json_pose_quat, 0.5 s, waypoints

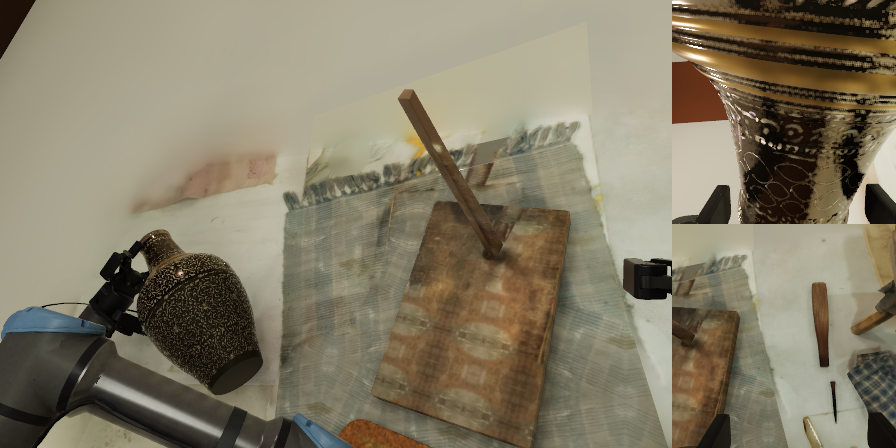R 378 -279 447, 47 0 -88, 0 -100 -1, 88. L 506 728 135, 88 -47 0, 3 5 -100, 87. Camera 153 -188 982, 40 45 -80, 21 -90 -39
{"right": {"position": [0.378, -0.279, 0.447], "rotation": [0.003, -0.970, 0.002, -0.245], "gripper": 0.088}, "left": {"position": [0.506, 0.728, 0.135], "rotation": [0.382, -0.345, 0.617, -0.596], "gripper": 0.087}}

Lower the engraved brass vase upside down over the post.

{"left": {"position": [0.524, 0.698, 0.133], "rotation": [0.293, -0.283, 0.648, -0.643], "gripper": 0.088}}
